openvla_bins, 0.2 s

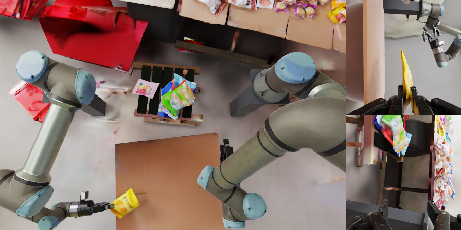R 221 123 935, 0 -86 51, 0 -51 -86, 64. L -316 477 1140, 99 -12 -11, -13 -17 -98, 13. Camera 1426, 1 -18 -98

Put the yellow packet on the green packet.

128 128 128 128 128 128 185 144 122 124 128 127 122 38
